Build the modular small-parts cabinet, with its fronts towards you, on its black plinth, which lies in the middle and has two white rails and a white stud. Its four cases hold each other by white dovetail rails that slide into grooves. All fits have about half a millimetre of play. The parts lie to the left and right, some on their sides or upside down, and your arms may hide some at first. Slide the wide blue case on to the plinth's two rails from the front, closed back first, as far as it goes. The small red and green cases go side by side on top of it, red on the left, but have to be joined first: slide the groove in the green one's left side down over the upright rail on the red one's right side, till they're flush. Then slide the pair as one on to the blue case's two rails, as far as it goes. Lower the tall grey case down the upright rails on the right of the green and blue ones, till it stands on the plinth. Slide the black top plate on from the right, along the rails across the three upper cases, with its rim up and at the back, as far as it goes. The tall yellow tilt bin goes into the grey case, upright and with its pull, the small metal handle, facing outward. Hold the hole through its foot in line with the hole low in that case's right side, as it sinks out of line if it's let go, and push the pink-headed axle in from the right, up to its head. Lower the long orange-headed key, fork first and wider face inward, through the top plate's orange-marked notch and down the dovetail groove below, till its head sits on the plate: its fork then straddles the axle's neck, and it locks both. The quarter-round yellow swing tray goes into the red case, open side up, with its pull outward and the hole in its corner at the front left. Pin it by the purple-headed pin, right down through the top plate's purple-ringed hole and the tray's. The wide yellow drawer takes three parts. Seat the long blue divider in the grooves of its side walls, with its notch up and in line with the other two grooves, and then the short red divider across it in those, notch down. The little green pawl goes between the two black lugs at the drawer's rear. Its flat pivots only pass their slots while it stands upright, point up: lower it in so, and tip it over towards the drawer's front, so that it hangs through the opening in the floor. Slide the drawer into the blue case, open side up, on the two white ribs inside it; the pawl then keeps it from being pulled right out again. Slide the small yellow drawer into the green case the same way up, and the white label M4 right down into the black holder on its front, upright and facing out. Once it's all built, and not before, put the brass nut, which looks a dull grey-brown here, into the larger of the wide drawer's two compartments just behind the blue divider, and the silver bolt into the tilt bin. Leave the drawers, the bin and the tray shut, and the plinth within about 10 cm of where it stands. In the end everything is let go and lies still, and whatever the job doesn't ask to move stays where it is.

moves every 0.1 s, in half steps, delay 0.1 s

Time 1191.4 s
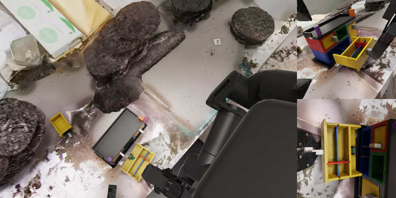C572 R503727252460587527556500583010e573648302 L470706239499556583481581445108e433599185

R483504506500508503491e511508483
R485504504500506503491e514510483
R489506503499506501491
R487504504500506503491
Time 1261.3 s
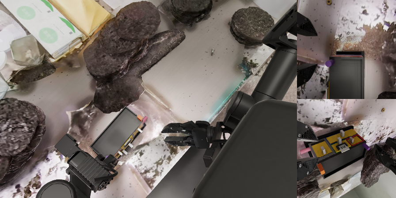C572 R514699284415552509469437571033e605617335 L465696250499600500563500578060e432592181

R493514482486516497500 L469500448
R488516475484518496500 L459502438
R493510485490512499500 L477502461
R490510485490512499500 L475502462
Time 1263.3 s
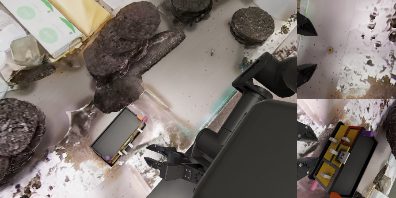C572 R498713268432565533526480594033e591645310 L439703213499600500563500578060e444588149

R464528485480536503500e492538425 L503502497
R466526486484534502500e492534425
R473522488486528500500
R477518492487522502500
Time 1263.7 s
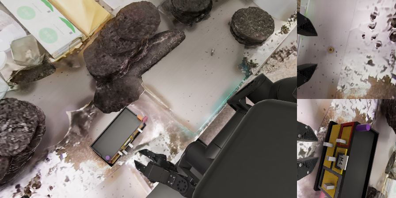C572 R490717265438568540547492588033e588651298 L440703212499600500563500578060e444588149

R489512497494514500500
R493512496497512500500
R490510496494512500500e505510463
R490510496494512500500e506510462
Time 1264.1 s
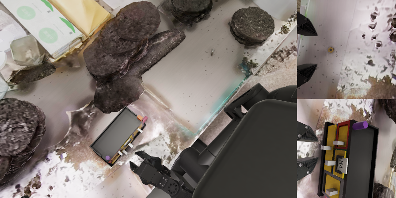C572 R487719265441569542555496583033e586653291 L440703212499600500563500578060e444588149

R494512497494512500500
R491512497496510501500
R490510499496510501500
R493508496494508500500
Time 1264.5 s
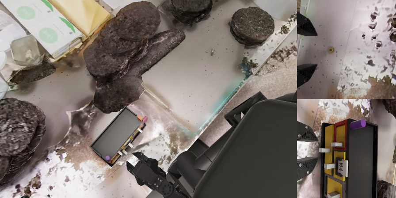C572 R484721264444570544561499579033e585654286 L440703212499600500563500578060e444588149

R497506497
Re507502487
R503504500e508502489
R506504497
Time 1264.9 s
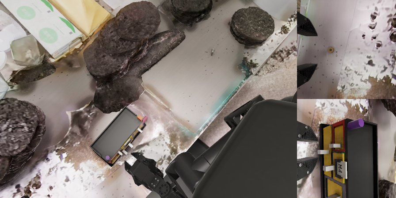C572 R484721264445571544563501578033e585655284 L440703212499600500563500578060e444588149

R504502499
hold
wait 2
R492510509500500500495
R485518516500500500495
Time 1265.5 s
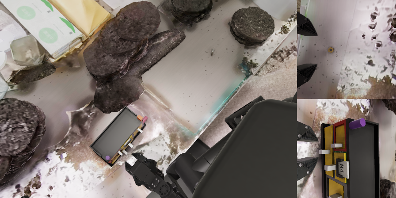C572 R483722264444571544563501578031e585655283 L440703212499600500563500578060e444588149

R483518520503502500494
R483514517503502500494
R487508510500500500494
R490506510500500500494
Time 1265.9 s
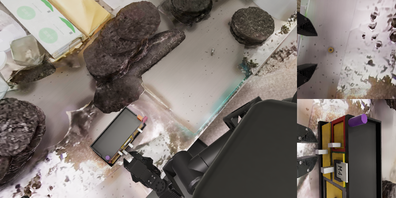C572 R481725267445571544563500578024e583655283 L440703212499600500563500578060e444588149

R490508510500500500494
R490512510500500500495
R490510510
R490510510
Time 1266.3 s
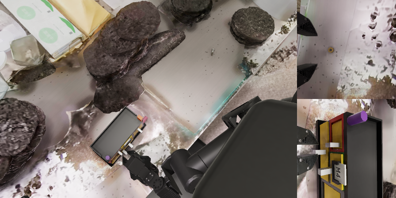C572 R479727268445571544562500578019e582655283 L440703212499600500563500578060e444588149

R493506507
R496500504501502501495
R497500503500502500495
R499500501500500500494
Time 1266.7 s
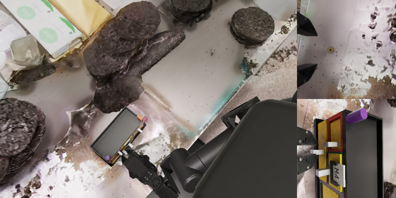C572 R478728269445571544563501578015e581655283 L440703212499600500563500578060e444588149

R500500503500500500494
R500500503500500500495
R499500501500500500495
R499500501500500500495
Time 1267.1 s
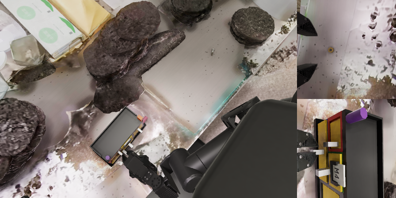C572 R478728269445571544563500578010e581655283 L440703212499600500563500578060e444588149

R499500501500500500495
R499500501500500500495
R499500501500500500507
hold
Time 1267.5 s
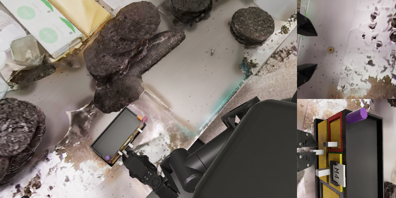C572 R478728269445571544563500578010e582655283 L440703212499600500563500578060e444588149

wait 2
R511500491
R524500481
R532500473
R533500471
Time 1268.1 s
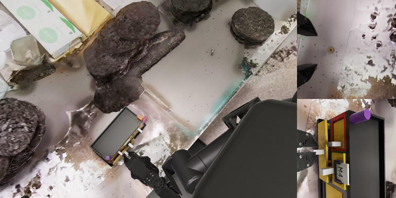C572 R482728266445571544563500578010e583655282 L440703212499600500563500578060e444588149

R533500471
R533500471
R524500478
R514500486
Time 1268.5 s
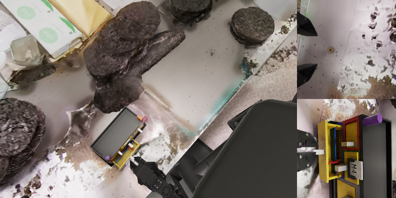C572 R487728262445571544563500578010e587655280 L440703212499600500563500578060e444588149

R511500489
R513500490
R508500491500500500514
R506500494500500500514
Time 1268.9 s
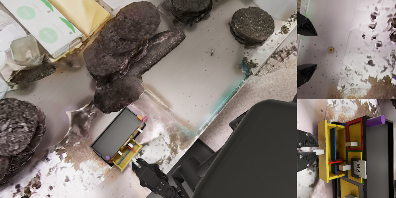C572 R488728261445571544563500578012e587655280 L440703212499600500563500578060e444588149

R504500496500500500511
R504500496
R504500496
R504500496
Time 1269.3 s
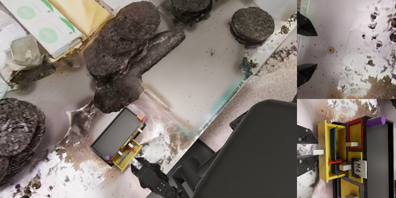C572 R488728261445571544563500578023e588655280 L440703212499600500563500578060e444588149

hold
R506494494
R510488493
R521476484
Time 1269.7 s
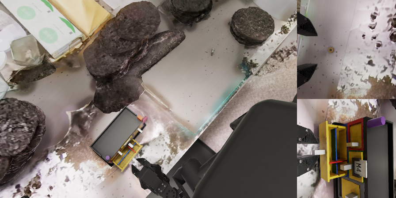C572 R489727260445570545563501577023e589655280 L440703212499600500563500578060e444588149

R529466475
R519478480
R507494493e513500490
Re508500491
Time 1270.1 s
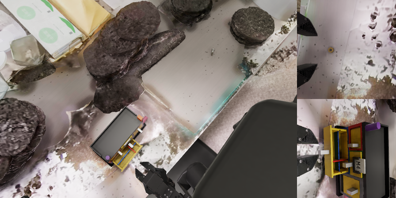C572 R493722257444570544563500578023e591655280 L440703212499600500563500578060e444588149

hold
hold
hold
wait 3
R500500500500498500526 L500518500500486503500
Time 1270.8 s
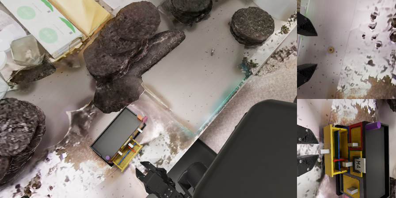C572 R493722257445571544563500578023e592655279 L440703212499600500563500578060e444588149

R501500501501498501526 L501534501503472508500
R503500503501496501540 L510542498503468508500
R504500501500496500533 L514544497503468508500
R504500501500496500540e516498498 L514544497502468510500
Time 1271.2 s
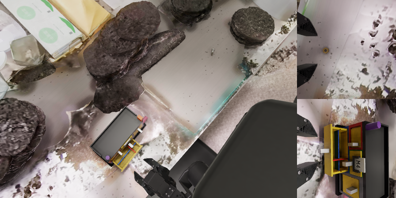C572 R494722258444570544562500579065e594654280 L438711213491600502543502590060e444590149

R501500501500496503536e515498496 L516542498500470508500
R514502508499488504531 L516542498502470507500
R523500514502476507519 L513544498503468508500
R530498524504468510509 L516544498503468508500
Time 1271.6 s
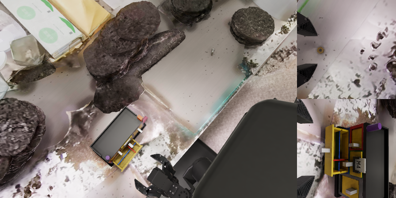C572 R496722258437568537553502585105e599652285 L439719213483599501520502598060e442595154

R534496525504464513500 L516544498503470508500
R536496529504464513500 L516544498503470508500
R537498528504464513500 L516544498502470507500
R534498528506466514500 L510526501501482504500
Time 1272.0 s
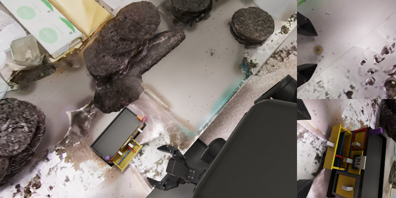C572 R502721263423560520528505596108e608646300 L440728213476597499496500600060e441601160

R537500528506466514500 L506508503e506514500
R524502518504480507500 Le506504491
R522504521506484506500
R517498511503478511500
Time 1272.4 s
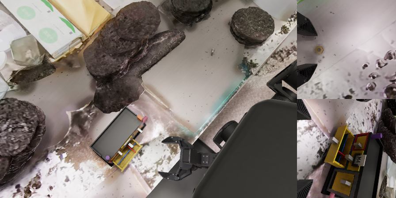C572 R507720265415553506510504599108e614639309 L441729213476597499494500600060e441605162

R526506522506480508500
R516504515504488504500
R510502510501490504500
R509500508502488507500
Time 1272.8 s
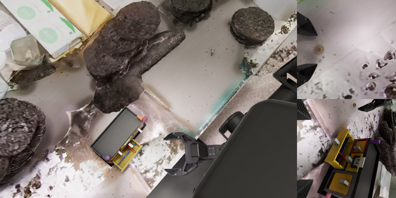C572 R510720268413549497498502600108e616636312 L441729213476597499494500600060e441605162

R514502514503488506500
R514502511504488504500
R514502511503488506500
R510502510501490504500
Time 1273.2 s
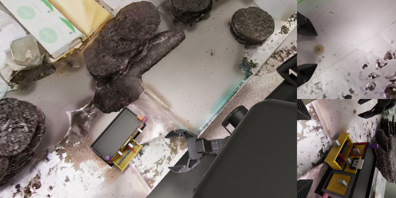C572 R513720270411545490489501599108e616634314 L441729213476597499494500600060e441605162

R506504508
hold
hold
hold
